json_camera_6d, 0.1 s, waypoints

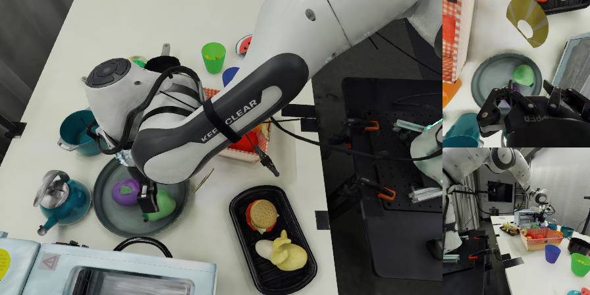R -153 110 669, 3 64 77, 9 77 -64, 82. Camera 739, 0 -46 -89
{"arm": {"position": [-0.153, 0.110, 0.669], "rotation": [0.996, -0.086, 0.038, 0.090, 0.766, -0.636], "gripper": 0.082}}

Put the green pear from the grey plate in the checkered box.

{"arm": {"position": [-0.152, 0.117, 0.673], "rotation": [0.976, -0.195, 0.101, 0.215, 0.753, -0.622], "gripper": 0.082}}
